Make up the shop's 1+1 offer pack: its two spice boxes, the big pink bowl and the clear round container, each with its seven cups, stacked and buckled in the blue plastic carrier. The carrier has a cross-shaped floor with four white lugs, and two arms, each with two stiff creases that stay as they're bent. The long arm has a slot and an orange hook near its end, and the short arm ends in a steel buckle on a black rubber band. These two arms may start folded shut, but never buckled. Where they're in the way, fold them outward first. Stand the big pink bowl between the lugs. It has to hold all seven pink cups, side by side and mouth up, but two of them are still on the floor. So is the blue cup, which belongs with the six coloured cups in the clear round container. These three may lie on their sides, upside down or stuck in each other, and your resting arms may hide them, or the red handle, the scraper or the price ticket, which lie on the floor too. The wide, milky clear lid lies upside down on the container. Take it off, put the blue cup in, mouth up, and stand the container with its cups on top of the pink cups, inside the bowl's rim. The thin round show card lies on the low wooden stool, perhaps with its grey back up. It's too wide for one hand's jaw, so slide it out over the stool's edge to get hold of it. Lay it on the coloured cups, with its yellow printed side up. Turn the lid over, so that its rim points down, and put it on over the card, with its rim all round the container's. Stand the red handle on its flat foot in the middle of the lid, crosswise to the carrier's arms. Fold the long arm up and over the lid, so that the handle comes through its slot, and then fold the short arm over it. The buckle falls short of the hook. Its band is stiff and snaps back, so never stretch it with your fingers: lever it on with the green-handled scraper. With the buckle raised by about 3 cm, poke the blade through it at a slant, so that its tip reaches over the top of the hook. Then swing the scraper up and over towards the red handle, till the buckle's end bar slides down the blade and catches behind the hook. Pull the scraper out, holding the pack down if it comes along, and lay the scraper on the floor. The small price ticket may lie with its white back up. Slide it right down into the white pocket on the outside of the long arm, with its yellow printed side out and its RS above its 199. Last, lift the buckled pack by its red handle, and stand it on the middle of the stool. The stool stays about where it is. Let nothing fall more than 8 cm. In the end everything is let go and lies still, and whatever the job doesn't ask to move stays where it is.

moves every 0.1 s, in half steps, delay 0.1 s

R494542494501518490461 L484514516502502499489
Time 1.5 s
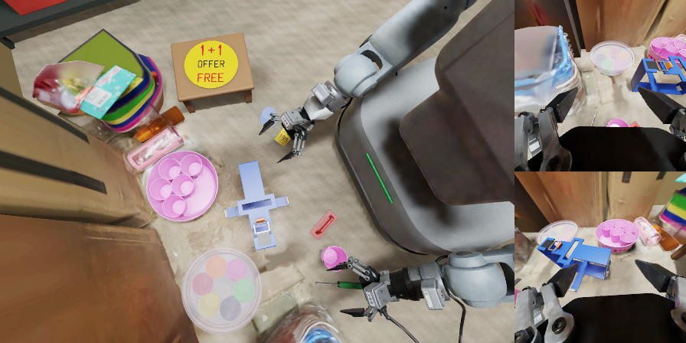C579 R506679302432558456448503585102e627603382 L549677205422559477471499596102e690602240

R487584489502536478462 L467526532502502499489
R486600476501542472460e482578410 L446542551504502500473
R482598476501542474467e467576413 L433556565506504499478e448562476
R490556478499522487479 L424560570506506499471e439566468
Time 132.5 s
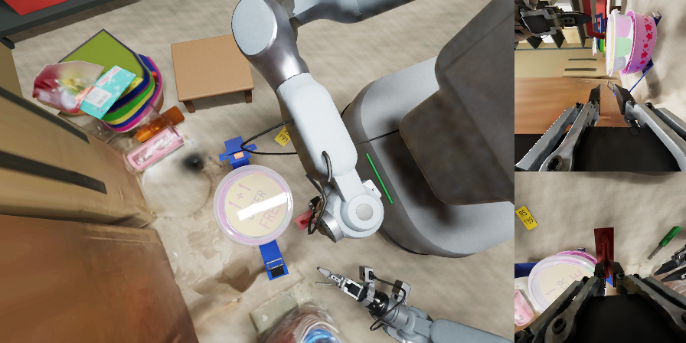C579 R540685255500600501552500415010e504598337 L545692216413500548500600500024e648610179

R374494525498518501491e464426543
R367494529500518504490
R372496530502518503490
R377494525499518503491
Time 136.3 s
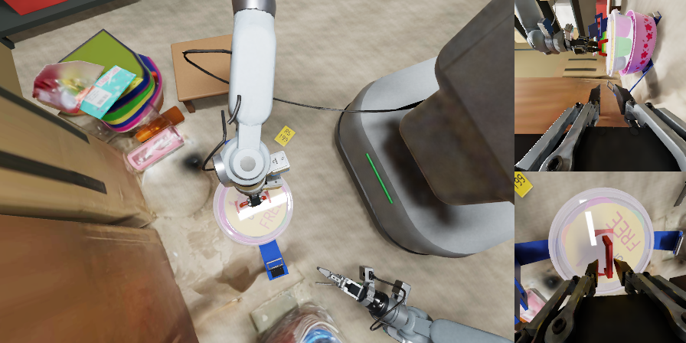C579 R498690266502599486533486407030e500581361 L545693216412502548502600500025e649609179

R498442497495508496500 L476494523508498466514
R496428505494514490500 L469492522511496462511
R489428525489528476513 L465488520513496461515
R488432536485540465513 L465488515513496461510
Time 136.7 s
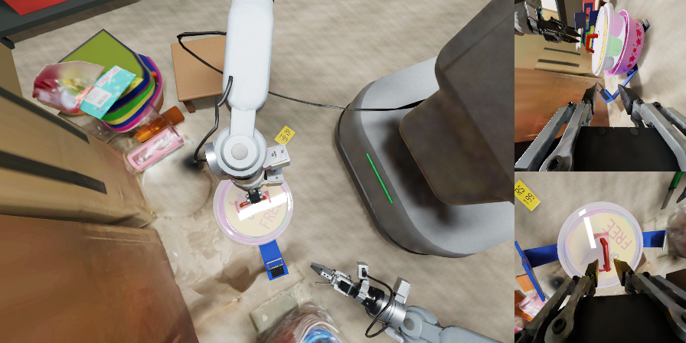C579 R499679268509598483524481405032e501577367 L540696219414525545531595506041e652601173

R476442552486546462518 L462488505511498462514
R474448551484546463512 L458488503509498463510
R471458560486546462517 L457488497509496463514
R474468567486546462512 L457488497509496463510
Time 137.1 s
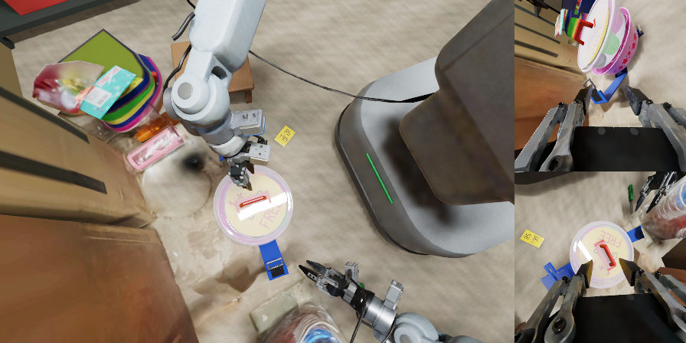C579 R497667277529590466486469406053e508572382 L534697219424547545559580515057e650596168

R470476569486546462516e550496561 L457490489507496464513
R469482572486546459511e548500553 L457490485507496464509
R468494573486546459515 L458492482508496461513
R467504576487546461510 L456492483508496461509
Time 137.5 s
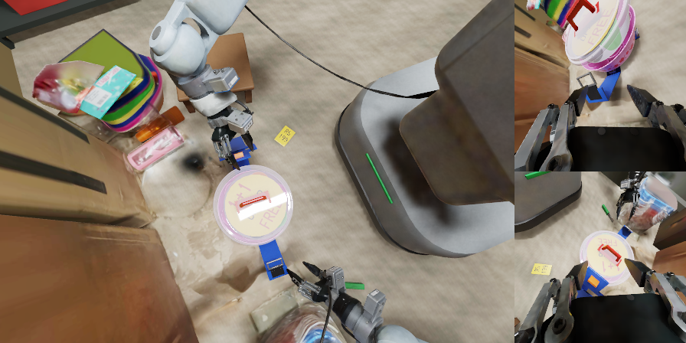C579 R492661290540574445447470421072e517570393 L528698217440565547579557522072e644596166

R468520570489548460512 L454494475510494460512
R470534565490546457508 L456496470509494458508e431534509
R480554541488544458506 L461496460509494454507e421532510
R483572519489546460500e511560487 L466492455510492453500
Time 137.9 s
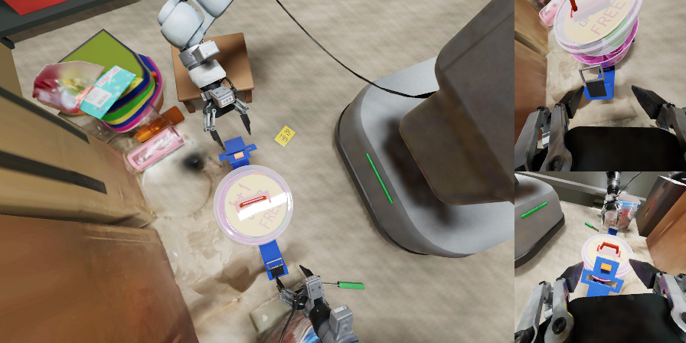C579 R486664302538554425417484446085e521573397 L522699214464578551593525528085e631601166

R497564502491534468500e513560486 L472494454505492463500
R497548499494524476500 L480498463503494473500
R492520498496514489500 L492502482504496486500
R497508502 L494500490
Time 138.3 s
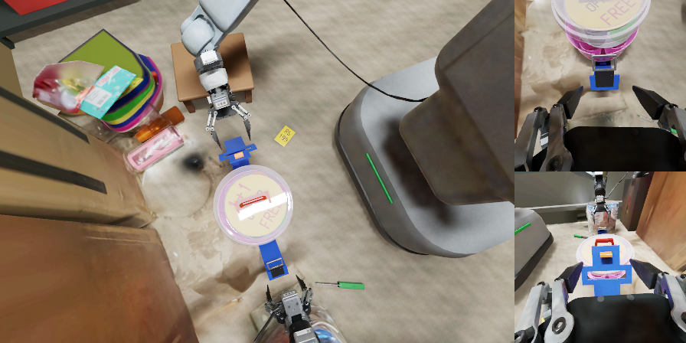C579 R485675302530542415406500466086e523582395 L518698208481582554595501532087e617604167

R496498500
R495496498
R496496500
R497498499
hold
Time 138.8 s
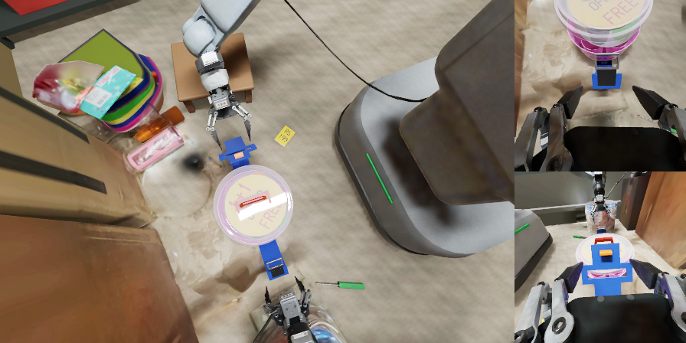C579 R485675303530542414405500468086e523582394 L518698207481582554595500533087e616604167

hold
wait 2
R505506484 L496516509
R509512472501498502500 L494528517
R514514467 L497530523
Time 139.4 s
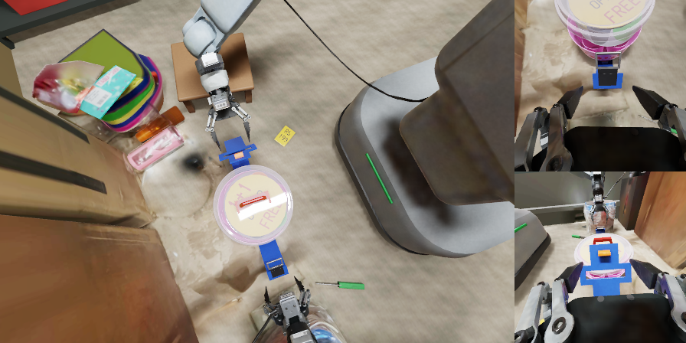C579 R485676301529542414405500468086e523583394 L517699208481582554594500533087e616605168

R512512473 L497524515
R506506485 L497514506
R508506489e508518498 L498512505
R507508487e511520499 L497514506
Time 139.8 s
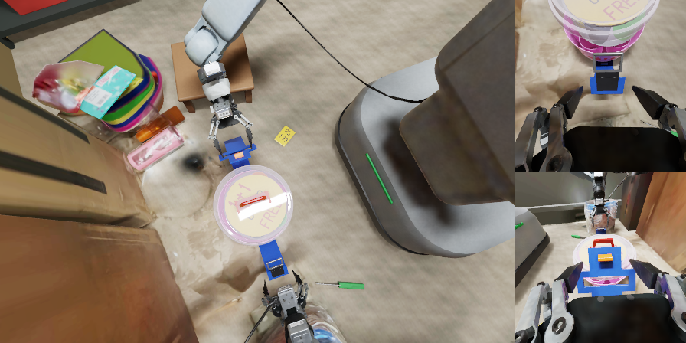C579 R486678297529543415406499467086e522584393 L516703210481582554594500533087e614607170

R508506482 L497516511
R509506483 L499516510
R507506484 L498514508
R508506486 L498514508
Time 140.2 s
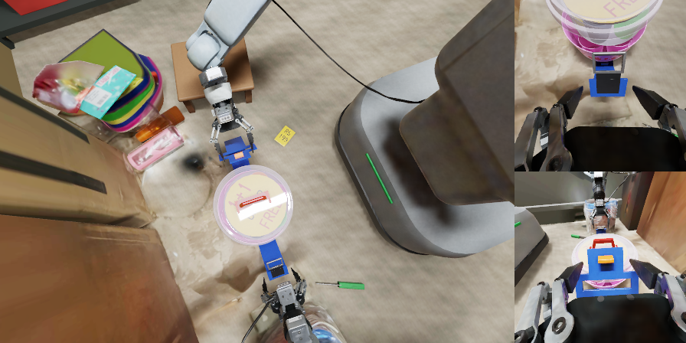C579 R487679294529543414406499467086e524587392 L516706212481582554594500533087e613608171

R506504490501498497470 L498508505500500500467
R504504495501498497470 L499504503499500498467
R501502497500500500479e509512500 L500502500500500500476
R500500500500500500493e510510501 L498500501500500500491
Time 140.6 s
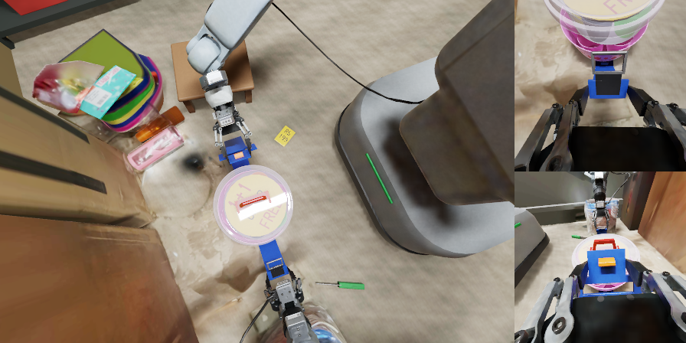C579 R488679293530543415406500467064e523588392 L516707212481582554594500533064e613609171

R500500500500500500493 L499500503500500500491
R499500498500500500493 L498500501500500500491
hold
R503496489504500503490 L498496505497500499490
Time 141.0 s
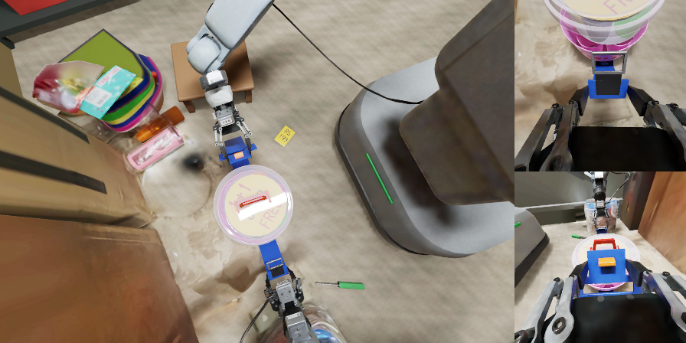C579 R488679293530543415406500467064e524588392 L516707212481582554594500533064e613609171

R507492480508500502490 L496492509
R511482466511500503490 L494484517495500498490
R515480457513500507490 L491482521492502498490
R518478451513500507490 L490478524493502499490
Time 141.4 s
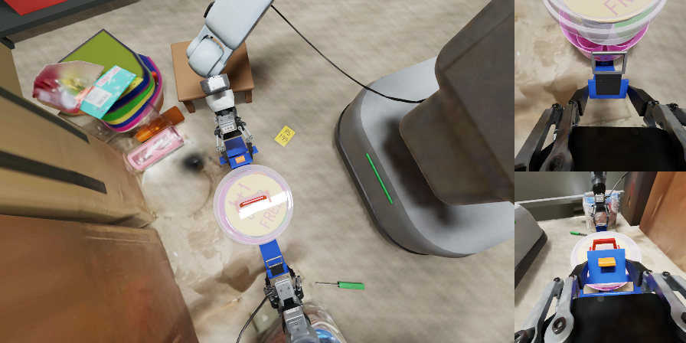C579 R489679289529550418406501467064e524586393 L515706214483585551594499533064e612609171

R517478449513498507490 L490480524495502498490
R516480447513498507490 L490480526495500498490
R518482446513498507490 L490480526493502499490
R517484445513498507490 L488482527493502499490
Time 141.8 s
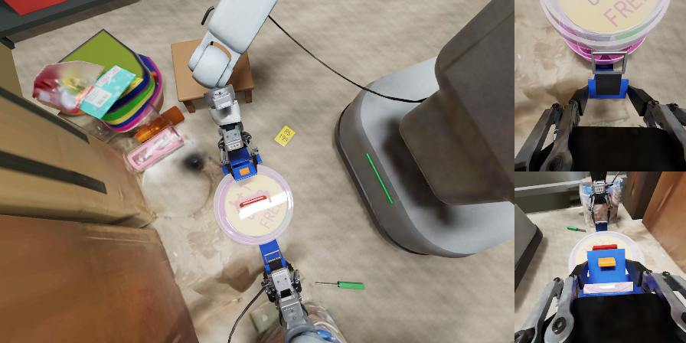C579 R492678280527561425405501467064e523584394 L514703218484587546594499533064e611608171

R518486442513498507490e492514486 L488482527493502499490
R520488441513498507490e492520482 L487482530495502498490
R521490440510500506490 L488482532495502498490
R521494440510498506490 L490484531493502499490
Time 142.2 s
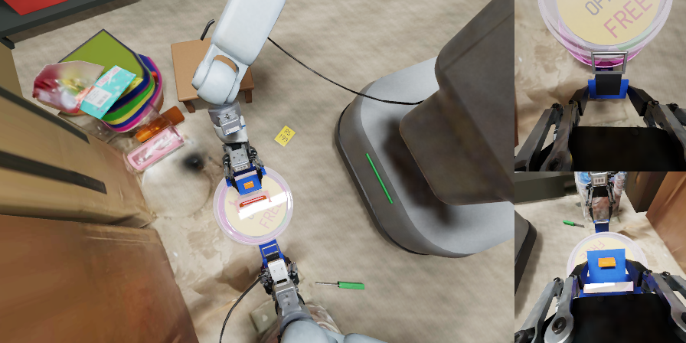C579 R496678270524570433405501468064e521586390 L512700222486590541594499533064e608609172

R520498441513498507490 L491488528493500499490
R520502441513498507490 L489488529495502498490
R520504441513498507490 L490488531495502498490
R516502455509498504490 L493492524495502498490
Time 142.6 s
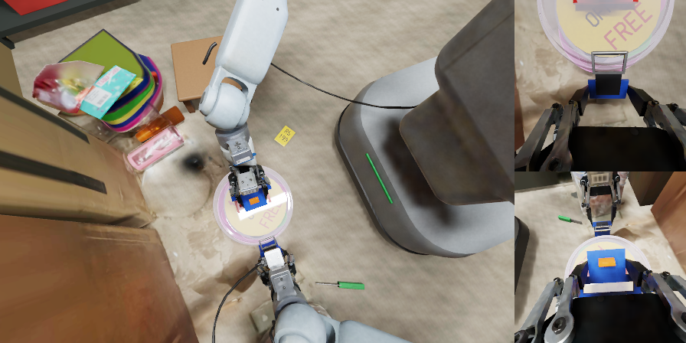C579 R499680260521579442405501468064e517589384 L510698227487592536594500534064e605609173

R512496464504498503490 L495494519
R506496483 L498496513
R505494488 L499496507
R503494494 L500498504
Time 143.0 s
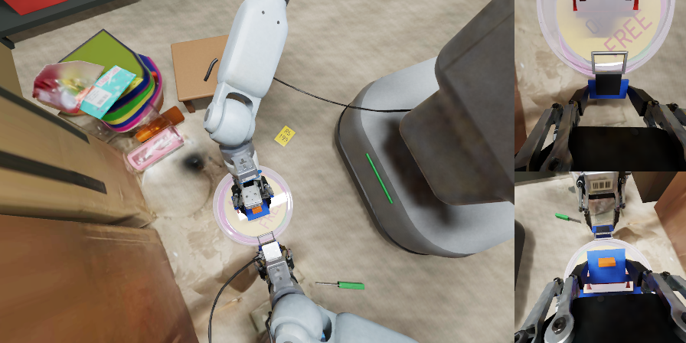C579 R501681255520581445405501468064e515592379 L509698229488593534594500533064e602610174

R503494494 L500498504
R503494494 L500498504
R503494494 L500498504
R503494494 L500498504
R502494495 L500498504
R501496497 L500498504
L500498504
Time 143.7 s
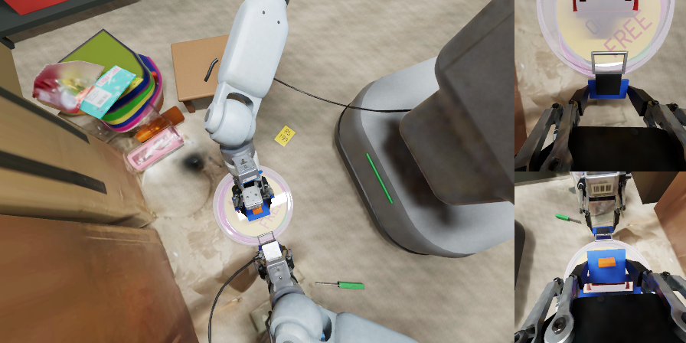C579 R501680255520581445406500467064e515592379 L509698229488593534594500533064e602610174

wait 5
R500514496505500502490
R502524492509500504490
R501530493508500502490
R501530497505502502490
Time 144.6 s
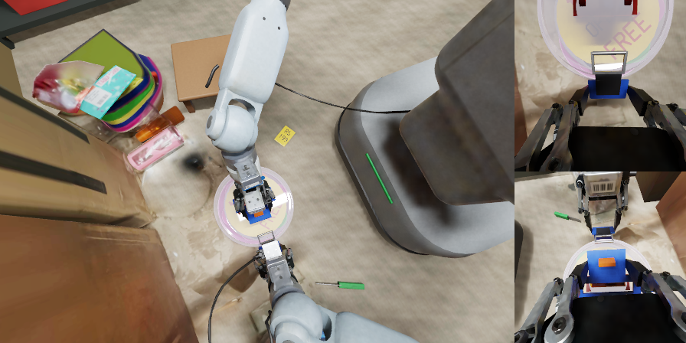C579 R502682253519583447406500466064e514593376 L509697230488593534595500533064e602610174

R500528500
R498528501
R497530502
R497530504e493500488
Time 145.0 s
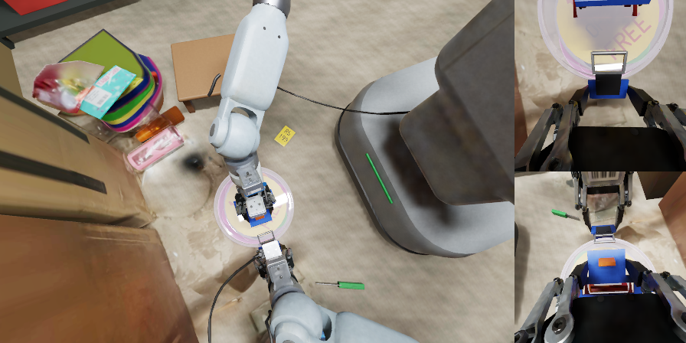C579 R502686251519583448406500467064e513595374 L509697230488593535595500532064e602610174

R497534504e493500488
R497536506
R495536507 L498500508497498499490
R496536509 L494500517e493514516
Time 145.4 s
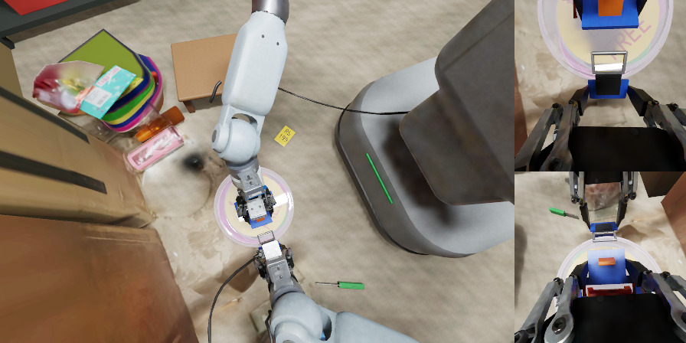C579 R503690250519583447406500466064e513596372 L509697230488593534594500533064e602610174

R494528510 L494498515e494514515
R494526510 L494500510
R494528510 L494502510
R494530510 L493500513497500499490
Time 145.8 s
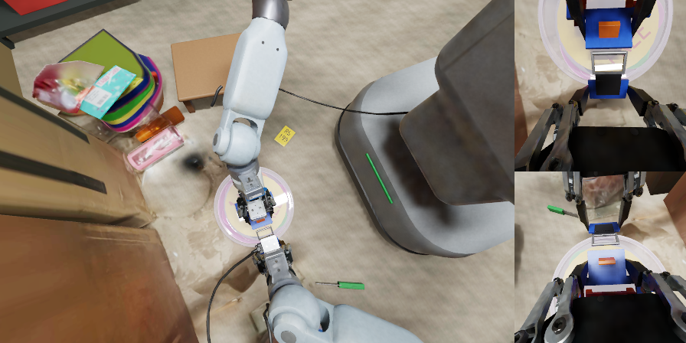C579 R503694250519583447406500466064e513597370 L508697233488593534594500533064e601611176

R493522513 L497502504
R493516513 L496502505
R493514513 L495502507
R493512513 L495500512
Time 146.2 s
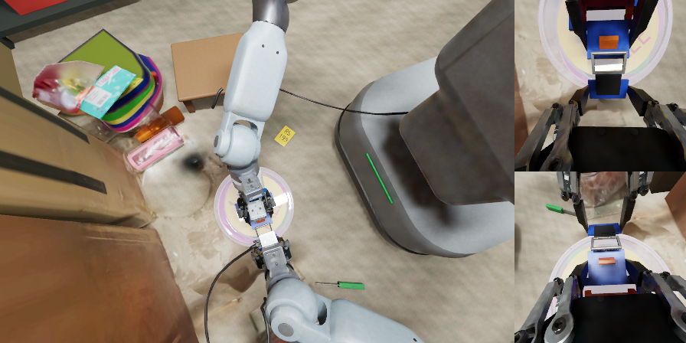C579 R503696250519583447406500467064e513598370 L508697235489594533594500533064e599612177

R494510510 L496500509e496512514
R496510509503500501520 L497500506498500501525e499512514
R496508509503500501520 L497500506500500500525
R498504505503502501515 L497500499500498500518
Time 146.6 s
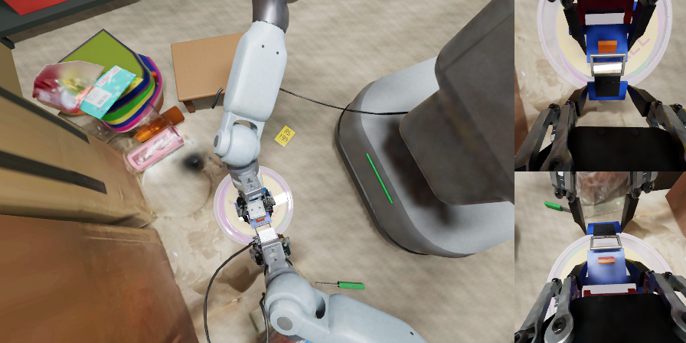C579 R502697250518583448406500467073e513598370 L507696238489594532595500532076e599614179

R499500503502500499505e492492498 L495502491498498501505
Re492492498 L495502491
R497502504 L498502492
L499502494
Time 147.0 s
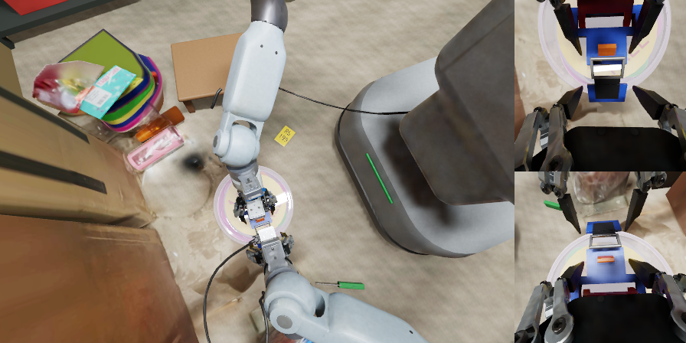C579 R502697251518584449406500467083e512597369 L507696238489594532595500532087e598614179

L499502494
L500502496
hold
hold
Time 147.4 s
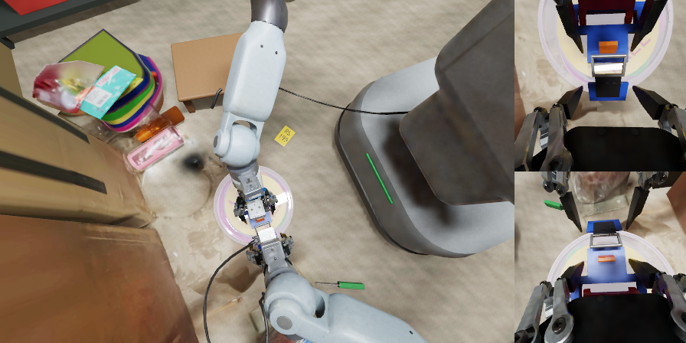C579 R502697251519584449406501467083e512597370 L507697237489594532595500533087e599614179

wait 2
R497482506 L504482491
R494464515 L508464482
R487436526496500500500 L520454470500494500500
R485416534493500499500 L533456465501488502500
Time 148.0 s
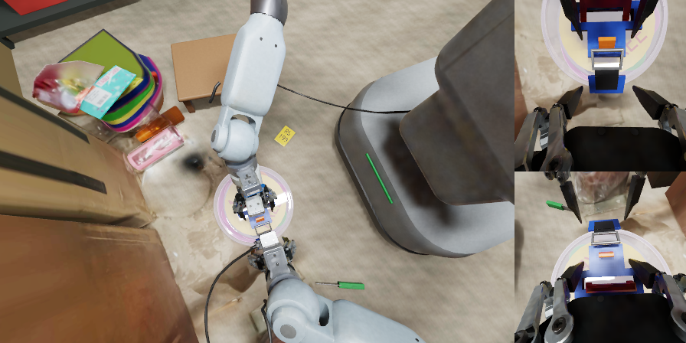C579 R502693254519584449406501467083e513594373 L509693233489594531594500534087e602612177

R478426547487500498500 L566496466503478501491
R476440552481500495500 L588530469502468499491
R472502573481500495500 L606548473501466497486
R470554581481500495500 L603544475502466499491
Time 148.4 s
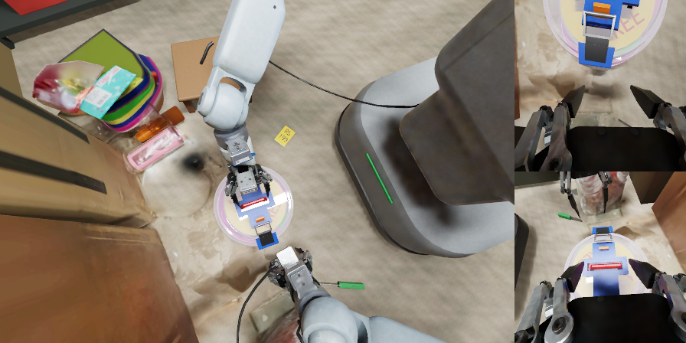C579 R497680264521577440406500466083e516586384 L522694224483594528586501551079e620611175

R477568574489502492500 L605544471503462498488e661554603
R482552558494504494500 L609544474506458499491
R491524525 L608546463503458501489
R497510511 L608546463502460499492
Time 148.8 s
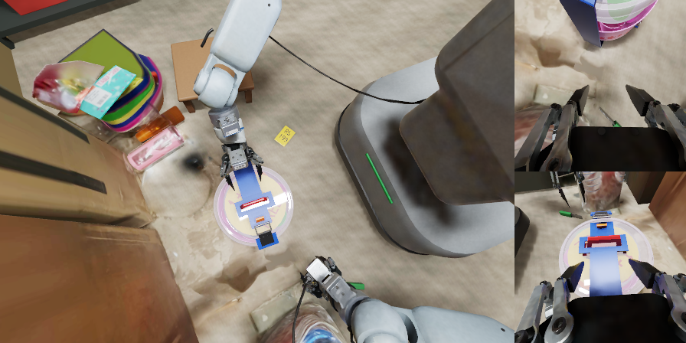C579 R493689276524571434406500467083e520587388 L542703216475594522569501573065e649618191

L609546462502460499491
L606546459502460499494e601482599
L609548457502460499492e587482607
L607548454502458499494
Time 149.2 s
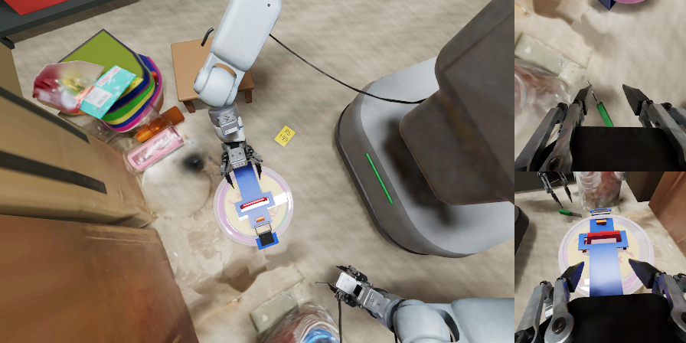C579 R493690277524571434406501467083e520587389 L563713207469594515545501589054e671614207

L612550451501458497492
L611550452501458497495
L588540465502468499495
L563530474502478499500
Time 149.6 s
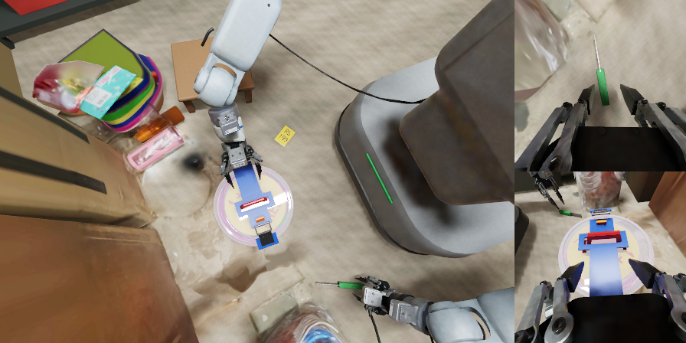C579 R493690277524571433406501467083e520587389 L583722197466594506518501598046e682609224

L530514488502488499500
L512504498e499504519
Le496506514
L495498503
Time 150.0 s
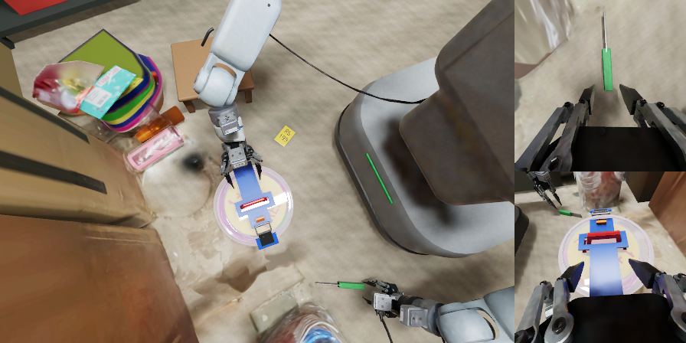C579 R493690277524571433406501467083e520587389 L590725194467594504511500599044e684609229

L495498503
L495498503
L496500505
L495500503
hold
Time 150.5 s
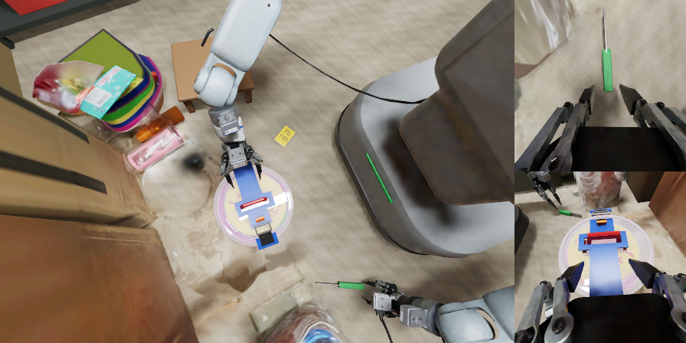C579 R493690277524571433406501467083e520587389 L589725195467594504511500599044e684609230

hold
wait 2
L495514503500498500500
L489526504500494500500
L489530504500494500500
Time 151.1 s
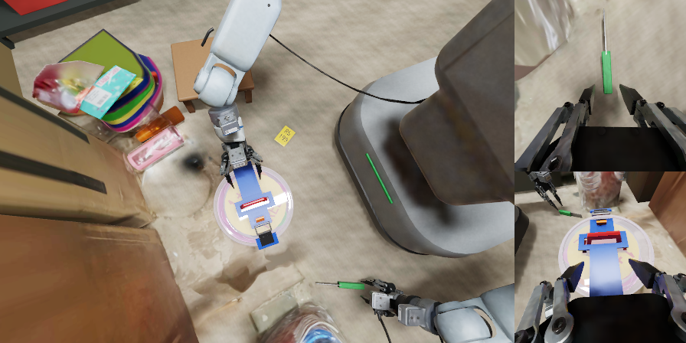C579 R493690277524571433406501467083e520587389 L588726195466594504510500600044e683610230

L492526502499496498500
L496520500
L496518500
L499516498
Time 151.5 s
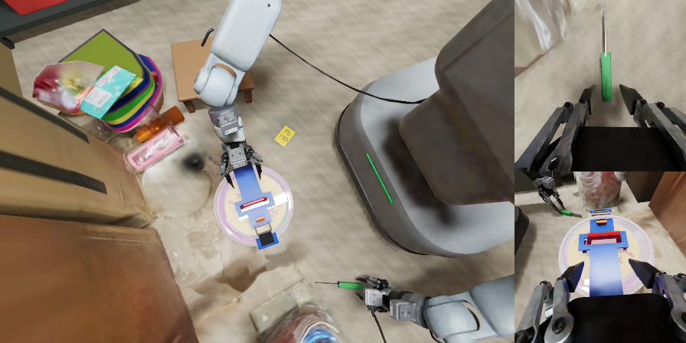C579 R493690277524571433406501467083e520587389 L586731196466594503507500600044e680613231

L497516499
L497516499
L497514499
L501508497500498500460
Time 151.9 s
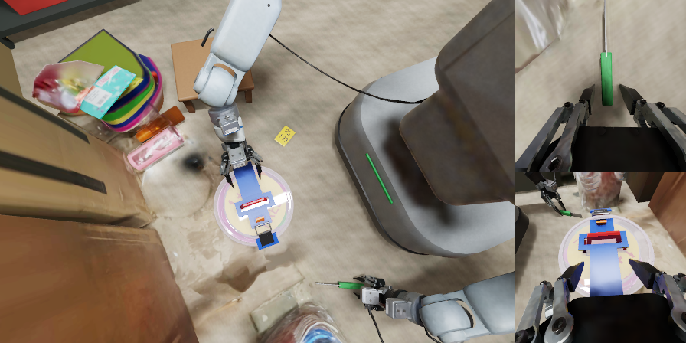C579 R493690277524571433406501467083e520587389 L585733196466594503507500600044e678615231

L503504496500500500460
L503502496500500500468
L503502496499500498482
L503502496499500498483
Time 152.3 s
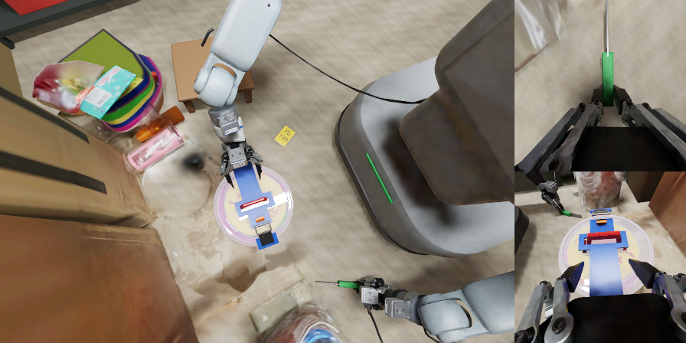C579 R493690277524571433406501467083e520587389 L585734196466594503507500600018e678615231

L503500496500500500483
L503500496
L503502496
L503502498
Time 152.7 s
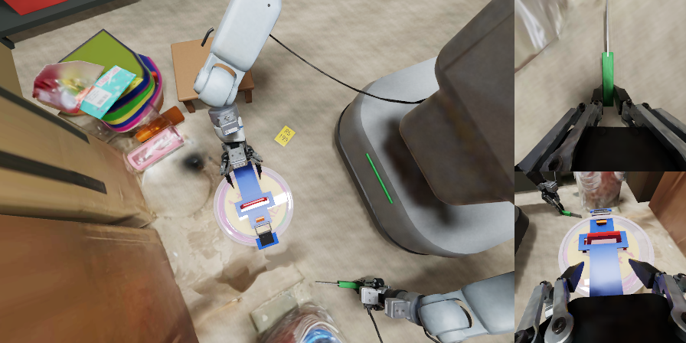C579 R493690277524571433406501467083e520587388 L585734196466594503507499600018e678615231

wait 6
R508516489 L503486498
R514530476 L503470498
R517532477 L482442505490508506490
R510526485 L462422514479518512490
R500516496501500502468 L442414528470530519490
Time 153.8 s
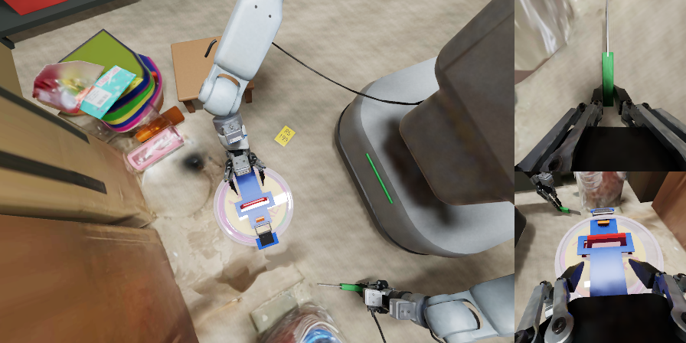C579 R495694272524570433406500467083e519590386 L584727195465594499511505599018e681612232

R498508501501500502468 L429414533463536523490
R497504504503500501478 L421420535463538523490
R499504503503500501488 L415424532463540523490
R499504503500502500488 L410430527461538524490
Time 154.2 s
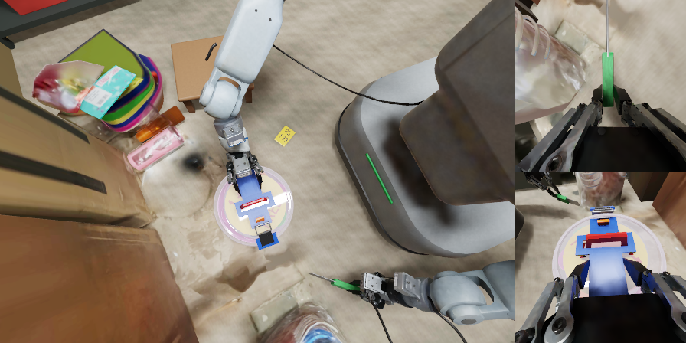C579 R495695271524571433406500466064e519591385 L570711199449585484532536588018e686606232

R499502503500502500488 L410434527461538524490
R500510504 L408434528463538523490
R497516504 L405432523461538524490
R492516502500504500490 L405434523461538524490
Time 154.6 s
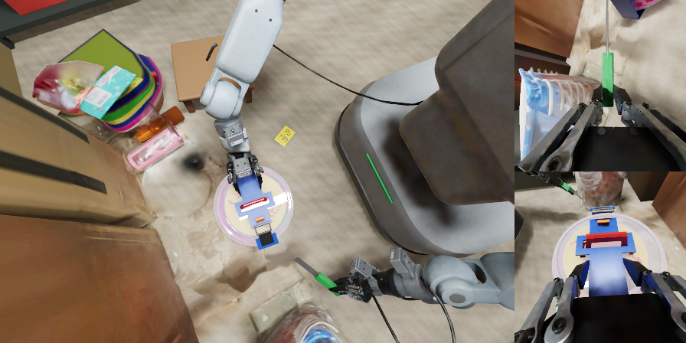C579 R495696271524570433406500467064e519591385 L552697202431569477545566561018e685606225

R485510502503506501490 L409440521462538521490
R474504499503512501490 L407442518462538521490
R463504495501516502490 L403442515460538522490
R459504496501516502490 L405446514460538522490
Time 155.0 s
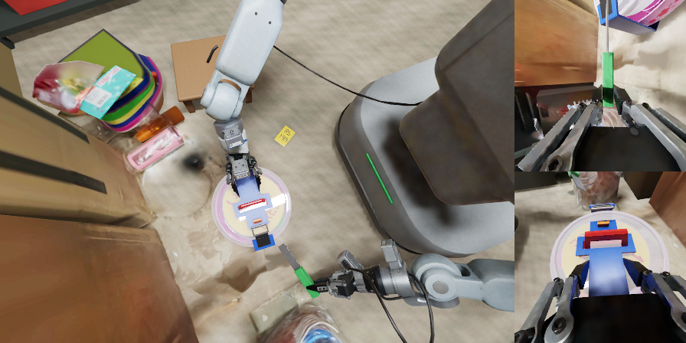C579 R493697271521571432404501471064e519592384 L533685205415549481545586524018e679610215

R459502496501516502490 L405448514461538524490
R465502499501514502490 L405448510460536522490
R473502501500510500490 L405450510460536522490
R482502501500506500490 L402458505460538522490
